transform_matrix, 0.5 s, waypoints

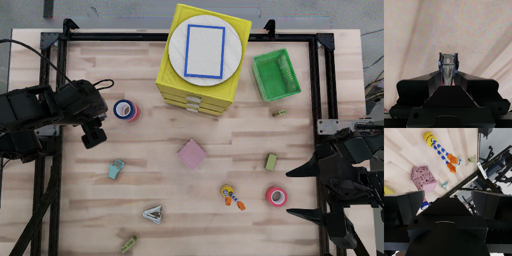R -100 -218 248, -19 74 -65, -80 27 54, 78. L 89 280 51, 9 -19 -98, 90 44 0, 19. Camera 1 3 699, 8 -2 -100, 0 -100 2
right matrix: -0.575 -0.796 -0.187 -0.100 -0.616 0.270 0.740 -0.218 -0.539 0.541 -0.646 0.248; gripper: 0.078
left matrix: -0.434 0.897 0.091 0.089 0.876 0.443 -0.190 0.280 -0.210 -0.002 -0.978 0.051; gripper: 0.019

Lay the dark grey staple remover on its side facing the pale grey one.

right matrix: -0.575 -0.796 -0.189 -0.100 -0.616 0.270 0.740 -0.218 -0.538 0.542 -0.646 0.248; gripper: 0.079
left matrix: -0.431 0.898 0.090 0.088 0.878 0.440 -0.189 0.275 -0.210 -0.002 -0.978 0.179; gripper: 0.000
